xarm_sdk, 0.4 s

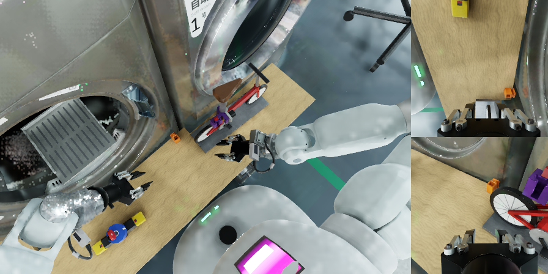R 346 -173 319, 53 39 -75, 60 -80 1, 40. L 404 80 434, 2 -58 -81, 100 1 1, 36. Camera 203 13 1180, 23 -20 -95, -66 -75 0
right.set_servo_cartesian([346.3, -172.6, 318.8, 179.3, -41.2, 37.0])
right.set_gripper_position(342)
left.set_servo_cartesian([403.8, 79.9, 434.2, 179.0, 35.6, 90.1])
left.set_gripper_position(309)

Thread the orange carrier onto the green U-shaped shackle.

right.set_servo_cartesian([367.0, -114.3, 333.5, 184.2, -32.5, 26.8])
left.set_servo_cartesian([404.5, 145.4, 428.5, 179.3, 36.4, 93.7])
left.set_gripper_position(313)
